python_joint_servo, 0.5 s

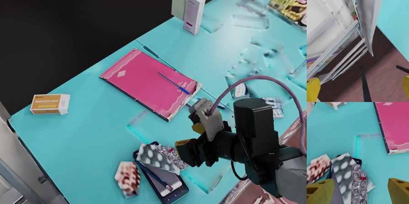R joints 13 94 50 5 -29 -14, 399 -137 128, 56 63 -54, 70 -71 -10, 62. L joints 12 78 97 -84 6 11, 273 351 307, 43 -1 -90, -1 -100 1, 94. Camera 68 -33 698, 61 -4 -79, -7 -100 0
right.servo_j([0.223, 1.646, 0.877, 0.095, -0.508, -0.252])
right.gripper.move(0.062)
left.servo_j([0.206, 1.356, 1.694, -1.472, 0.099, 0.189])
left.gripper.move(0.094)

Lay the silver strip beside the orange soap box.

right.servo_j([0.244, 1.537, 0.740, 0.129, -0.508, -0.226])
right.gripper.move(0.068)
